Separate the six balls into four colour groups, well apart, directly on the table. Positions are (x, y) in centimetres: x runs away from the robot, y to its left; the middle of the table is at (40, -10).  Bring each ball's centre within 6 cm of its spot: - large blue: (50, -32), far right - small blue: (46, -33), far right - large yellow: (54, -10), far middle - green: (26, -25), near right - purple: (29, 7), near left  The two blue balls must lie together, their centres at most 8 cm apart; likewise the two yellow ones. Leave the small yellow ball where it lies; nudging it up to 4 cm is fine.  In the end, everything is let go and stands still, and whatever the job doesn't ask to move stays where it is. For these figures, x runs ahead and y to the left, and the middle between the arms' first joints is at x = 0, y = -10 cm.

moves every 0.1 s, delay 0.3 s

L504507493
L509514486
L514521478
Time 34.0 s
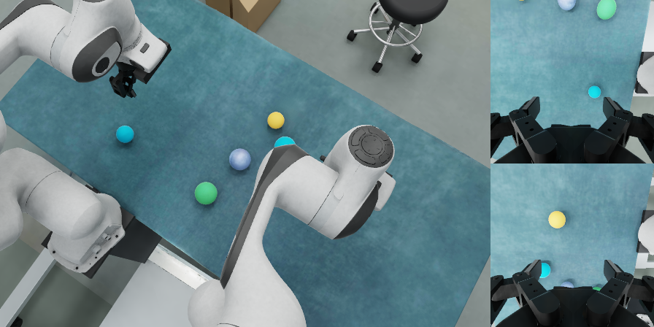C574 R547741302499600501446501416085e484657201 L443740369501600500447501415085e377658269

L514522477
L514522477
L514523477
L515523477
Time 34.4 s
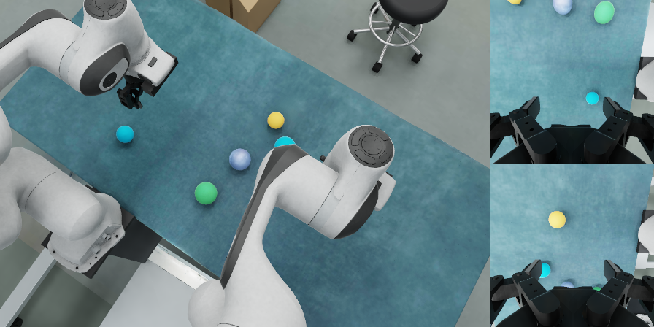C574 R547741302499600501446501416085e484657201 L447746363501600500447501415085e376659268

L515522477
L515522477
L515522476
L514523477500500501500
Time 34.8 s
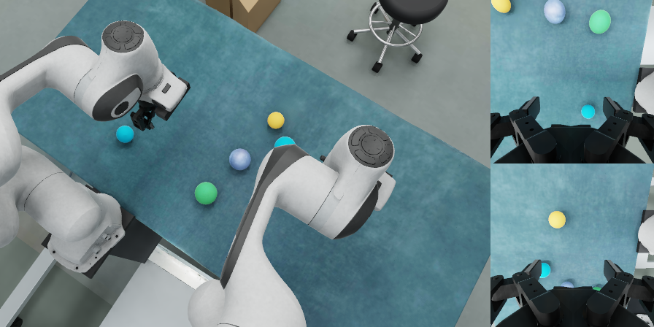C574 R547741302499600501446501416085e484657201 L453755353501600500447501415085e375660267

L515523477
L516523477
L515523477
L514523477
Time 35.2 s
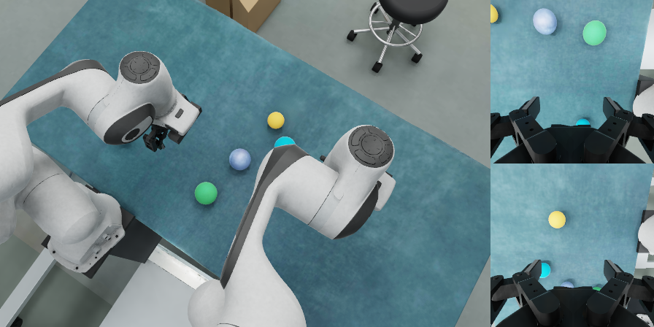C574 R547741302499600501446501416085e484657201 L458764344500600500446500416085e374659268

L515523477
L516523477
L515523477
L514523477
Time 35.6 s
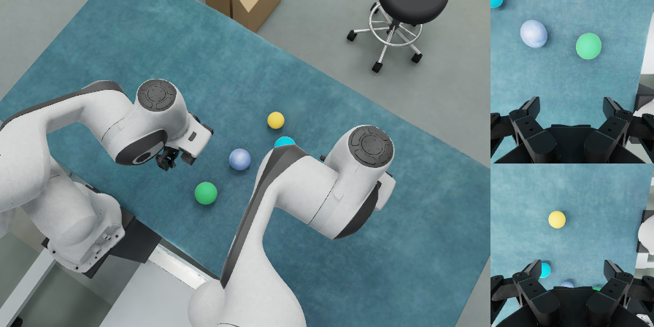C574 R547741302499600501446501416085e484657201 L464773334500600500446500416085e377657272

L514523477
L513521481
L511518484
L506509492
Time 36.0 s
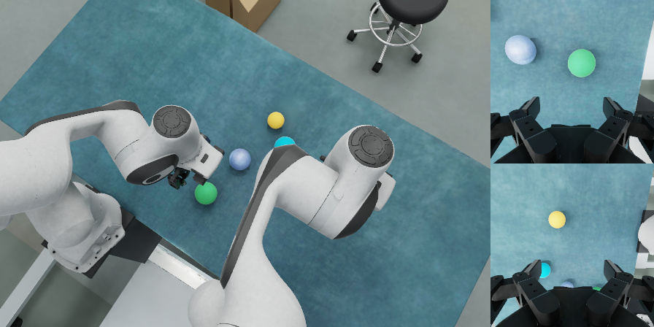C574 R547741302499600501446501416085e484657201 L469783325500600500446500416085e384653278

L505508493
L505509493500499501500
L504509493
L505507495
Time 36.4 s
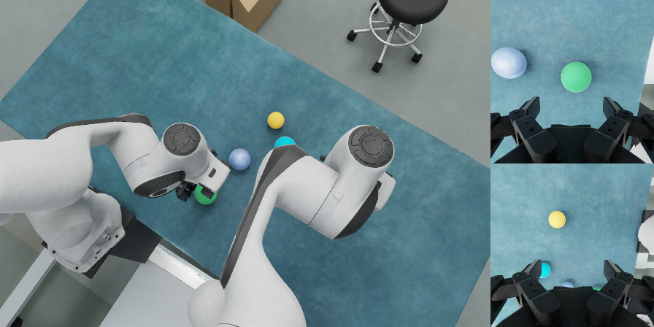C574 R547741302499600501446501416085e484657201 L472789320500600500446500416085e391651283

L504505498
L502505497
L502505497
L502505498
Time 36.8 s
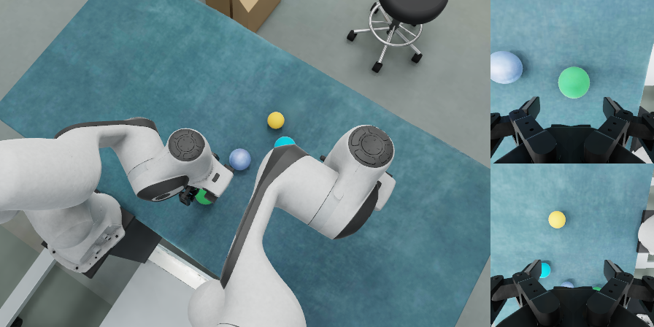C574 R547741302499600501446501416085e484657201 L474792317499600500447500415085e395651285

L503507497
L503508498e512500501
L502507499e511500501
L502506499
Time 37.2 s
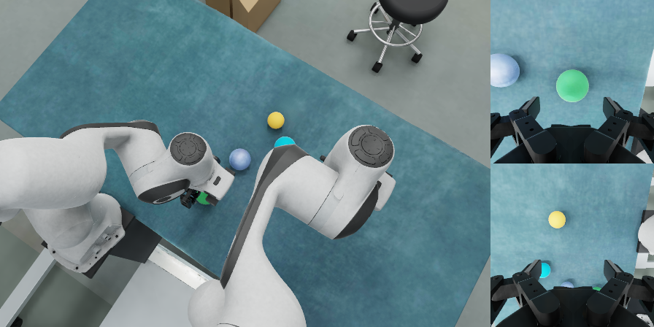C574 R547741302499600501446501416085e484657201 L474794316499600500447500415085e397650286

L501504499
L501502500
hold
hold
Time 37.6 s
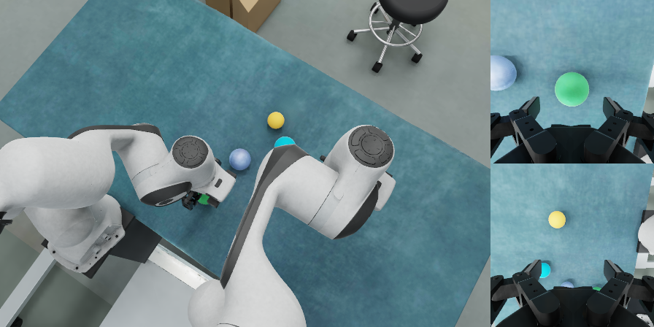C574 R547741302499600501446501416085e484657201 L475796316499600500447500415085e401650287

L501508499
L501517499
L501525499
L501525500
L502520500
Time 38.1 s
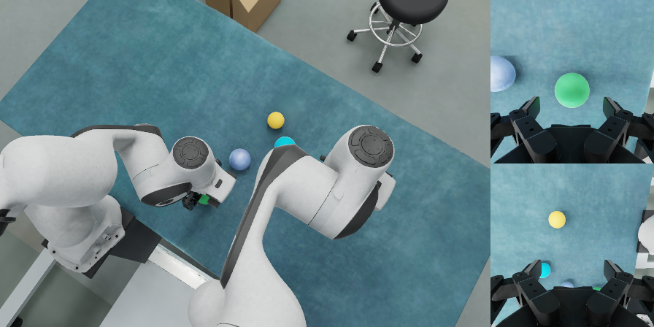C574 R547741302499600501446501416085e484657201 L475798315499600501447500415085e404650289

L502516500
L501512500
L501510500
L501507500500500500460
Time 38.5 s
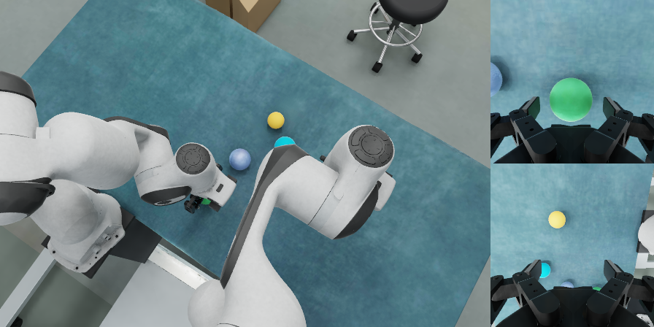C574 R547741302499600501446501416085e484657201 L475807315499600500447500415085e415651298

L501505501499500500460
L500503501499500500460
L500501500500500499462
L501500500500500500472
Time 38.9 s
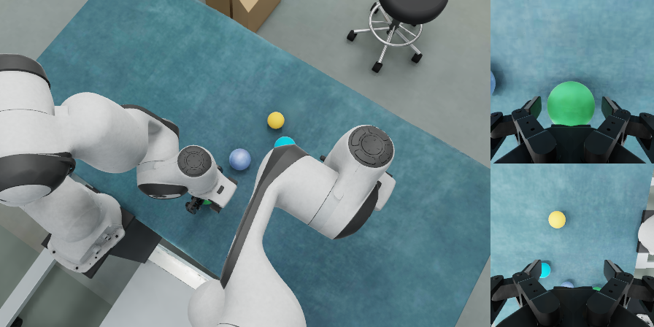C574 R547741302499600501446501416085e484657201 L475811315499600500447500415076e420653307

L500500499500500500480
L500490499500500500480
L500480499500500500480
L498468500
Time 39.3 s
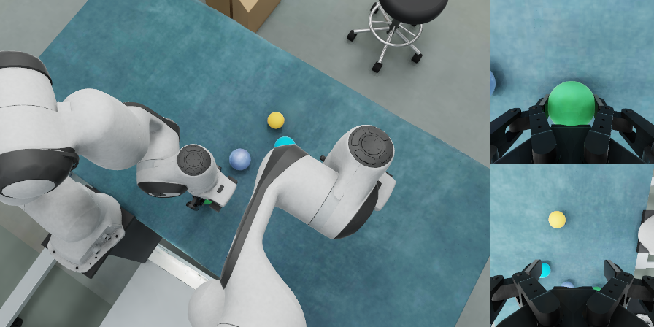C574 R547741302499600501446501416085e484657201 L475812316499600500447500415053e420653306

L498462498
L500462497
L499465500
L499480500
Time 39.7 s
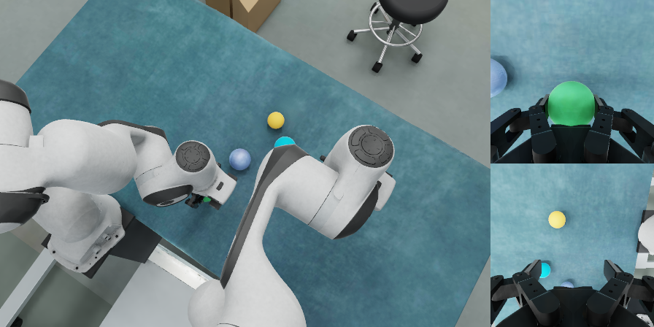C574 R547741302499600501446501416085e484657201 L475803316500600501447500415053e411651294

L500493498
L500503498
hold
hold
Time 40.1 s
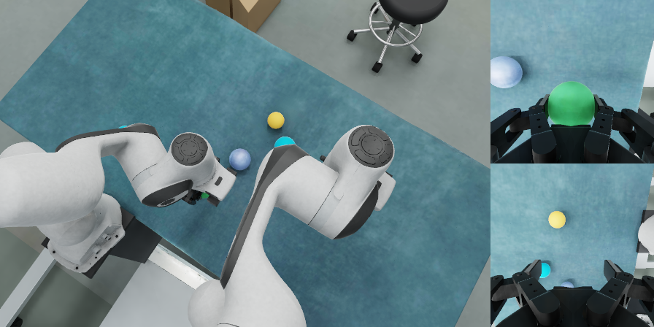C574 R547741302499600501446501416085e484657201 L475791316499600501447500415053e396652280

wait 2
R509500495 L509496496
R518500489 L517493493
R527500483 L527494489
R529500483 L530498488
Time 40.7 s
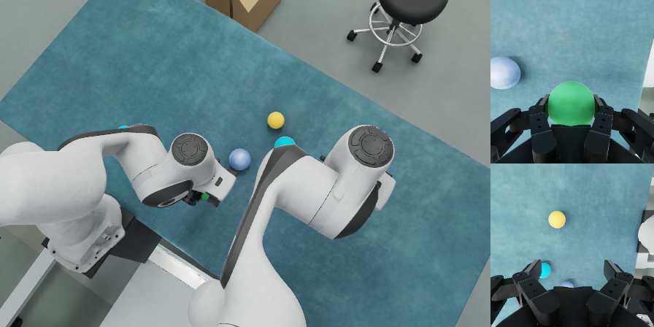C574 R547741302499600501446501416085e484657201 L476792315500600500447500415053e397651281

R529500484 L532501488
R529500484499500499500 L533501488
R524500486 L532501489
R520499488 L532501488
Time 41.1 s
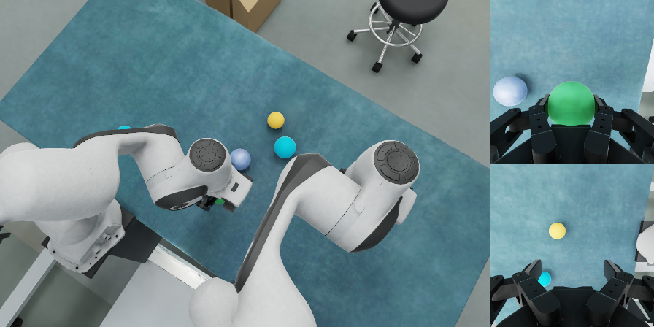C574 R557741295499600502446501416085e484657202 L486790311500600500447500415053e402651284

R517500491 L532502488
R516500492 L532503488
R512500494 L531508488
R510500495 L530511489
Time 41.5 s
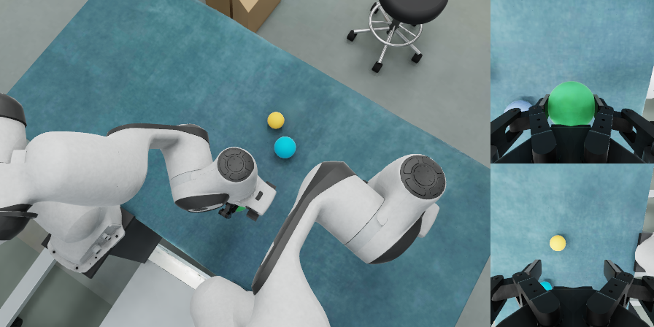C574 R566741290500600501446501416085e485656203 L499790306500600500447500415053e412651292

R508500496 L526518490
R508500496 L522522492
R508500497 L514524494
R508500496 L510522496
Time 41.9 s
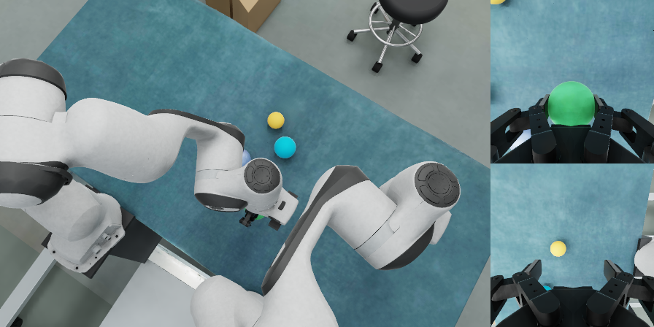C574 R570741287500600501446501416085e486656204 L512793301499600500447499415054e424654306

R507500497 L505517499
R507500497 L503516499
R505499498 L502513499
R503500499 L502511499
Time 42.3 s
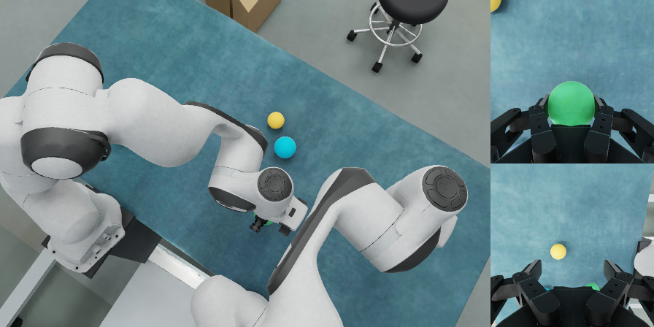C574 R573741286500600501446501416085e487656205 L517802299499600500447499415054e434660316

L502509499
L501508499
L501508499
L501507499
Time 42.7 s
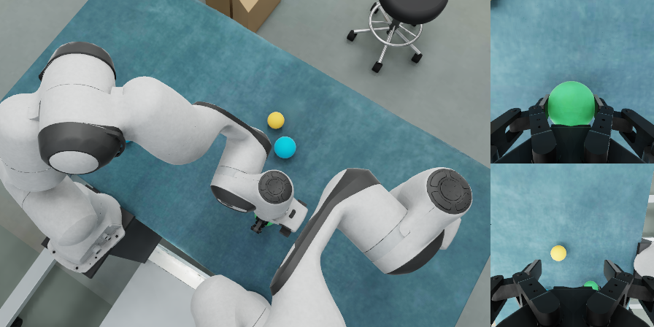C574 R574741285500600501446501416085e487655205 L517807299499600500447499415054e438662319

L501507499500500500531
L501507499500500500531
L501505499500500500531
L501503498500500499522
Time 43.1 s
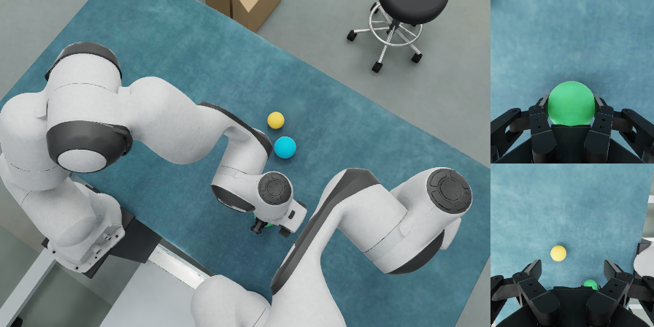C574 R574741285500600501446501416085e487655205 L517809299499600500447499415054e440664320

L501501499500500499513
hold
hold
hold
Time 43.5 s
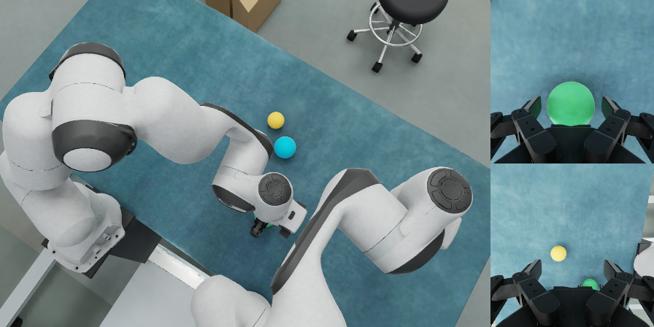C574 R574741285500600501446501416085e487655205 L517811299499600500447499415083e441665320

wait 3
R499510504 L500490500
R497519508 L500480500
R495529513 L497468504
R494531514 L494466507
R494531514 L491471514
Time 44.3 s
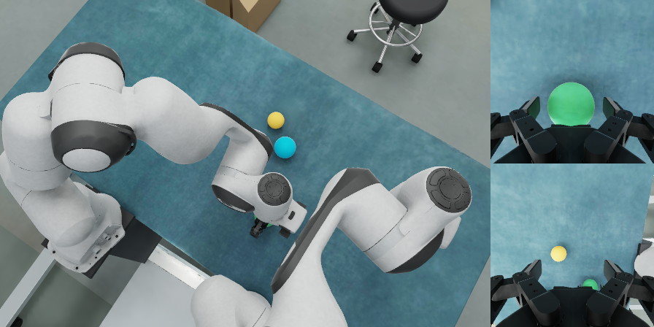C574 R574742285500600501446501416085e487655206 L517811299500600500447500415085e441665320

R494531514 L489476519
R494531515 L487484525
R494531514 L486488527
R494531514 L485494528
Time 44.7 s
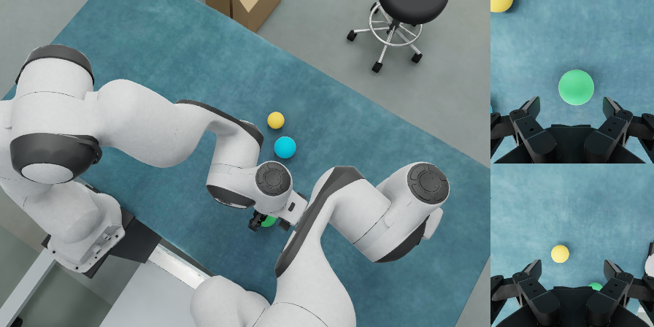C574 R572756291500600500447500416085e493652212 L516797303500600500447500415085e430657313

R494531514 L485496529
R495531514 L485499529
R495531514 L486499529
R495530514 L487500528
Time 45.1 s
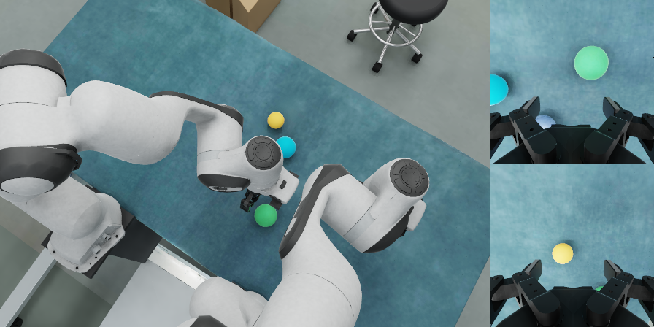C574 R570769297500600500447500415085e499650220 L511792315500600500447500415085e423654309

R494529513 L487500527
R495525510 L489502522
R496522509 L490503519
R497516507 L493503515
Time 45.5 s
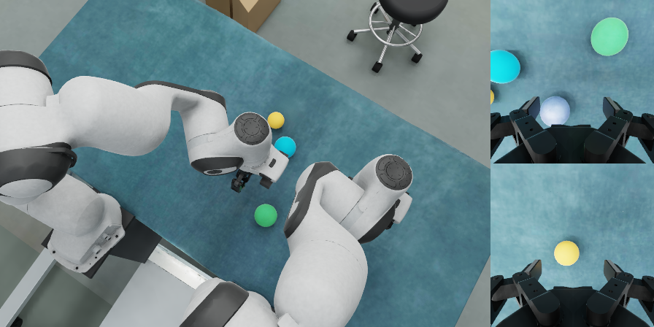C574 R568781302500600500447500415085e506649230 L505792327500600500447500415085e420653308

R498515506 L494503513
R499511504 L495503510
R498510504 L496504509
R498508503 L497504507
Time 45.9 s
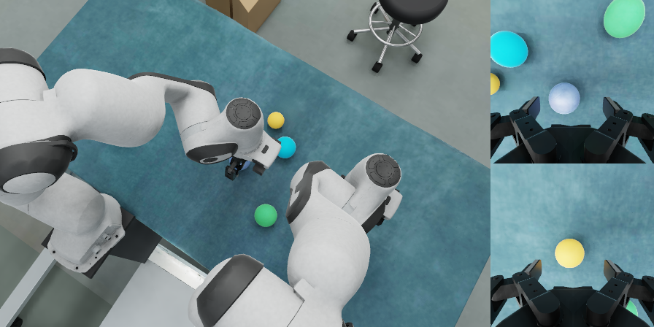C574 R567790305500600500447500415085e511650238 L501793335500600500447500415085e419653310

R499507503 L498504506
R499506502 L498504505
R499506502 L498504504
R499506502 L499506503
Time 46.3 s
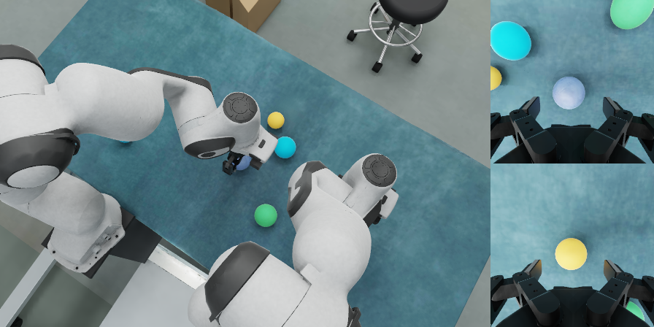C574 R566794306500600500446500416085e514651242 L500795338500600500447500415085e419653311

R500507501 L499507502
R499504501 L500504501
hold
hold
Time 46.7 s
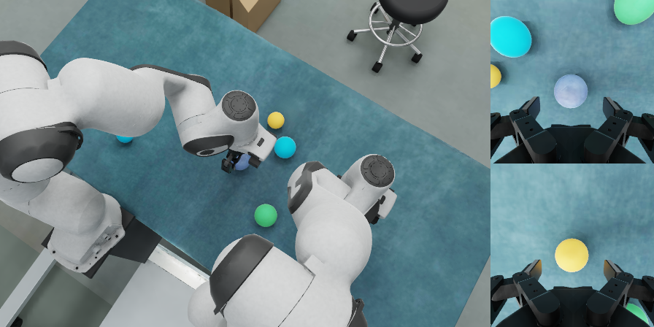C574 R566797307500600500446500416085e515651245 L499797340500600500447500415085e420654313

hold
hold
R499510501499500500500 L499511500
R499521501 L500522500
R500529502 L501529500
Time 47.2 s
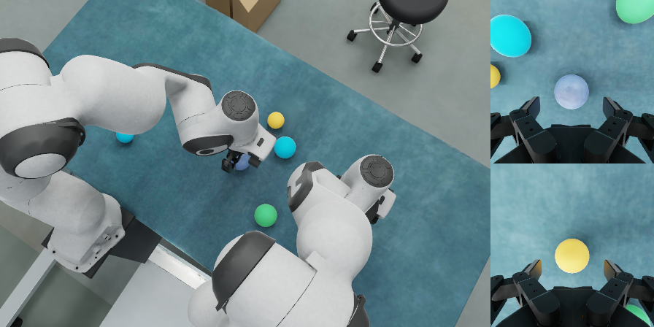C574 R566797307500600501446501416085e516652247 L499797340500600500447500415085e421654316

R501527502 L502527501
R501518502 L501518502
R501514501 L501515500
R501510501500500500460 L501511501501500500460
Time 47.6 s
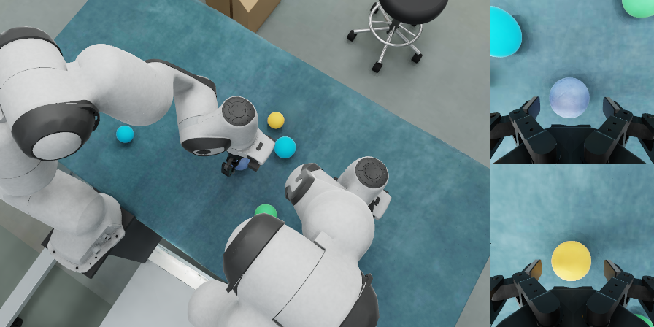C574 R566806307500600499446500416085e520654253 L499806340499600499447499415085e424657323

R501508500500500500460 L501509502501500500460
R501504501501500500460 L501504501500500500460
R501502501501500500460 L501502500500500500461
R500501500500500500469 L501500500500500500471
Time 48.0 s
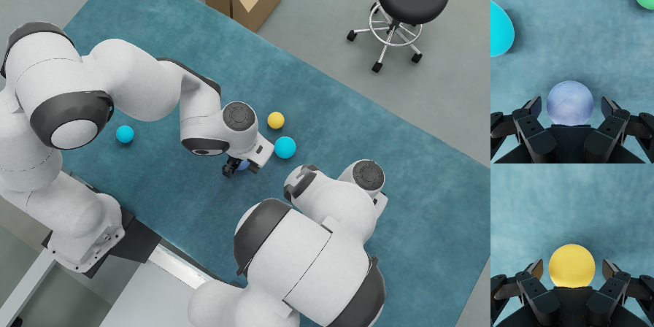C574 R566811307500600499446500416076e523656258 L499811340499600500447500415076e428660327

R500501499500500500479 L500501500500501500480
R500491499500500500480 L500491500500500500480
R500481499500500500480 L500481501500500500480
R500468499499500500480 L499468500
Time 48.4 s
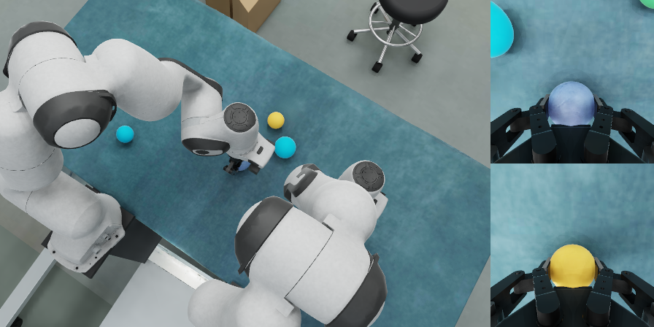C574 R566811307500600500446500416052e523657259 L499812340499600500447500415053e429661327

R499464498 L497464499
R499464498 L498464498
R499465498 L498465499
R500480498 L499480499
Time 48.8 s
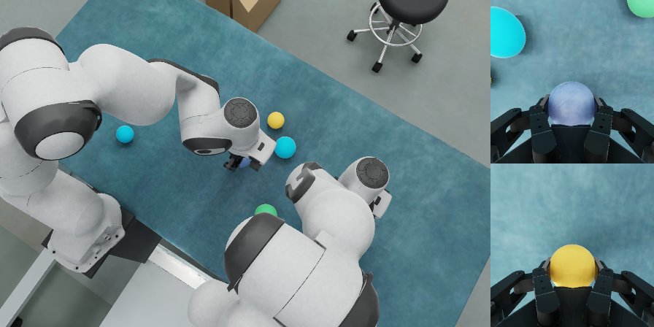C574 R566804308500600500446500416052e519654253 L500805340499600501447501415053e425657322

R500495498 L499494500
R501505499 L499505500
R501503500 L500503501
hold
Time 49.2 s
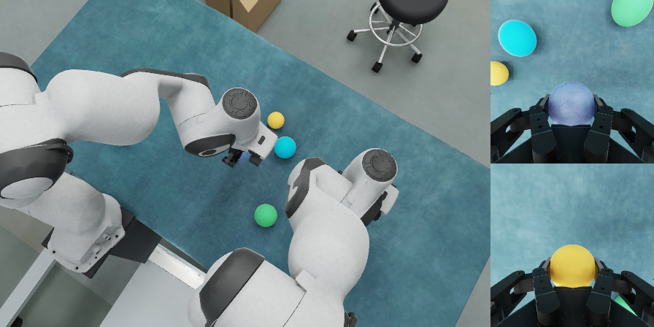C574 R566791308500600500446500416052e512650240 L499791340499600501447501415053e417652307

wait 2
R496496508 L491497502
R491493517 L481494504
R485493526 L470494507
R483496529 L466496507
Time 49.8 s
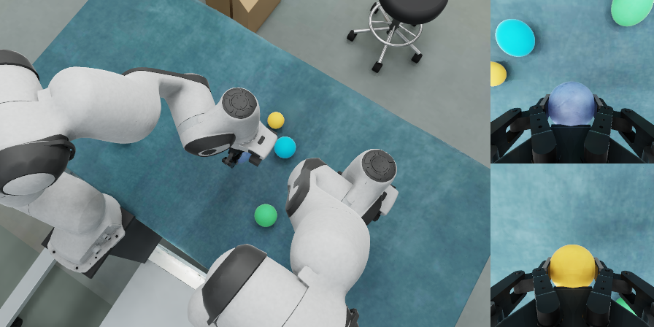C574 R566792307500600500446500416052e513650241 L499792340499600500447500415053e418652309

R483500530 L466499506
R483501531 L467499506
R484501530 L467500506
R484501530 L467500506499500500490
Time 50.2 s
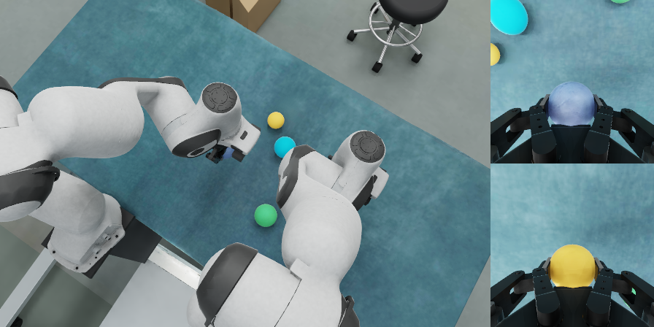C574 R560789318501600500447500415052e512651244 L487790343499600501447500415053e412651298

R483502530 L466501506
R483502530 L468501506
R483501530 L468506506
R484500530 L469510505
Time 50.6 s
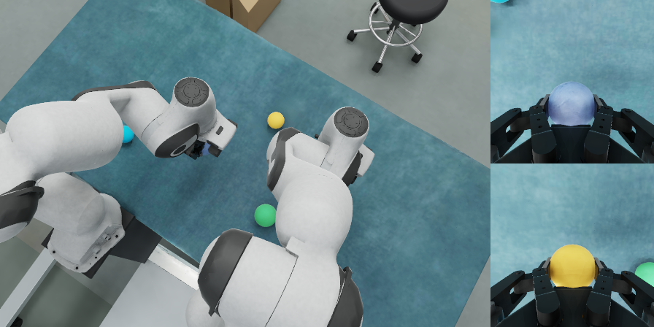C574 R553789330501600500447500415052e512652250 L474790346499600500447500415053e407650290

R484501531 L473517505
R484501531 L477521504
R484502530 L486523503
R484501530 L492523503
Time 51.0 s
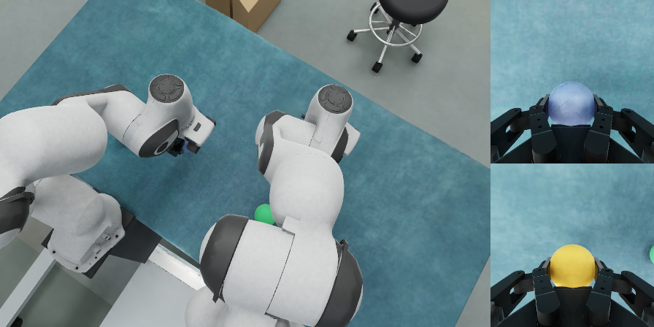C574 R545789343500600500446500416052e513654257 L461793348498600500447499415053e404650288

R484501530 L497519503
R484501531 L498516502
R484501530 L499513500
R484501530 L499511500
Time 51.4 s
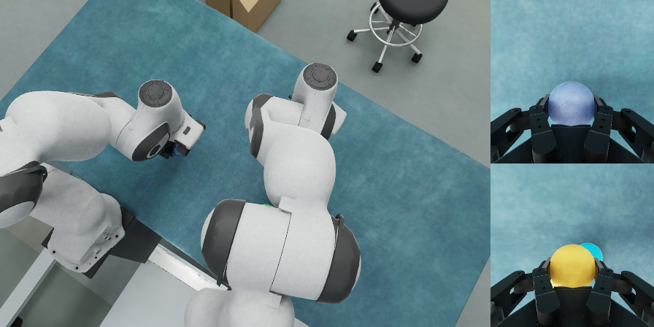C574 R538789355500600500446500416052e513657264 L455801349499600500447499415053e408650296

R484502530 L499510500
R484503531 L500508501
R484507530 L500507500
R485510529 L501507500
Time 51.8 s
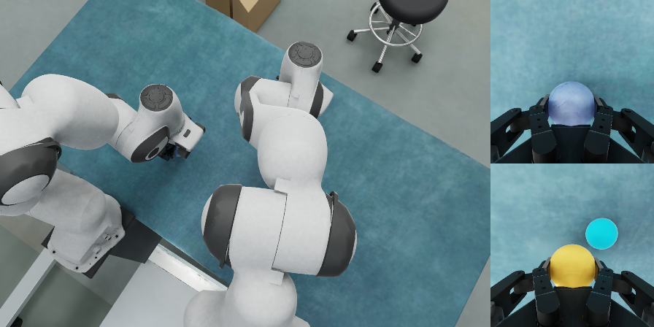C574 R531789368500600500446500416052e513661272 L455806349499600500447499415053e411651304

R487517526 L500508500499500500533
R489522523 L501508501499500500533
R493524516 L501504501499500500532
R496523511 L501501501500500500523
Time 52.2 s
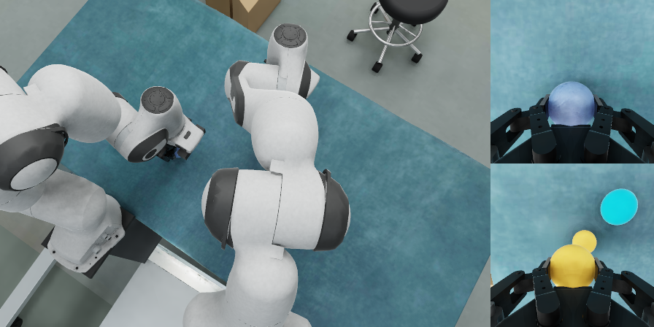C574 R524792380500600500446500416052e513666280 L454809349499600500447499415053e413651309

R500513504 L500500500500500500513
R500511502
R500511502
R500511502
